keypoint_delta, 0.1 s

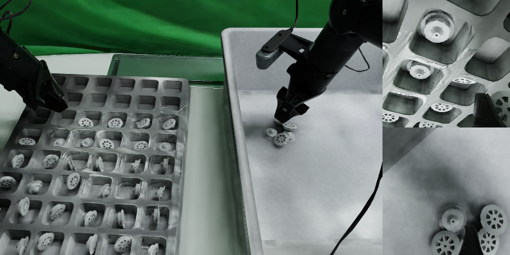R 184 449 449, -18 97 15, 62 0 79, 48. L -241 437 452, 36 91 18, -42 -1 91, 27. Camera 509, 1 75 66, 100 -1 0

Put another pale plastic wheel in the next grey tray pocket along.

R500501500499501494504501502 L499500500509501480491500521
